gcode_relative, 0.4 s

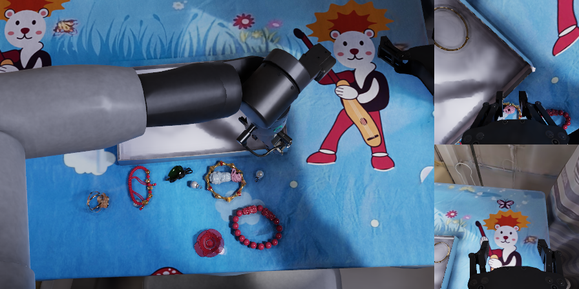R 476 -239 213, 82 8 -56, 12 -99 3, 72. L 372 -27 66, 6 -5 -100, -70 -71 0, 22. Camera 115 59 906, 29 -1 -96, -3 -100 0

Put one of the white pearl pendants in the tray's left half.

T2 G91 G1 X-20.4 Y1.6 Z-4.1 A-0.6 B-0.6 C3.2 S22.7
